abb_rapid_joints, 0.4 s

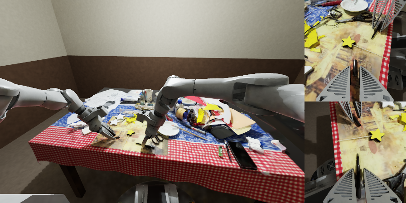R joints -3 -22 -93 -84 67 -61 17, 284 67 22, 12 33 -94, 94 -33 0, 25. L joints -6 47 130 -51 -61 -10 -61, 345 263 21, 10 -54 -84, -98 -19 0, 25. Base. Camera -243 23 566, 89 -1 -46, -1 -100 0
T_ROB_R: MoveAbsJ [-2.9,-22.3,-93.3,-84.1,66.5,-60.8,17.1], vmax, fine, tool0;
T_ROB_R: g_MoveTo 25.0;
T_ROB_L: MoveAbsJ [-5.9,46.6,129.9,-50.7,-60.5,-9.9,-61.0], vmax, fine, tool0;
T_ROB_L: g_MoveTo 24.9;
Set_base [0.0,0.0,0.0];

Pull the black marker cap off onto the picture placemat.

T_ROB_R: MoveAbsJ [-2.7,-22.3,-93.3,-84.2,66.7,-60.9,17.1], vmax, fine, tool0;
T_ROB_R: g_MoveTo 28.4;
T_ROB_L: MoveAbsJ [-6.4,46.9,129.9,-51.4,-60.5,-9.7,-61.0], vmax, fine, tool0;
T_ROB_L: g_MoveTo 27.9;
Set_base [0.0,-0.1,0.0];
